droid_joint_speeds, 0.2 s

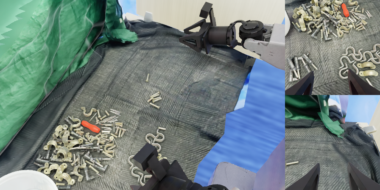R joints 30 -5 -3 125 -4 -25 -2, 454 -260 123, 94 -3 -34, -2 -100 3, 41. L joints -34 47 -8 -134 46 35 -22, 378 232 108, 73 -21 -65, -27 -96 0, 49. Camera 282 434 684, 27 -57 -78, -91 -43 0

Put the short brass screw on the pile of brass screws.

[0.00, 0.00, 0.00, 0.00, 0.00, 0.00, 0.00, 0.54, -0.05, 0.05, 0.08, -0.02, 0.05, -0.02, 0.01, 0.45]
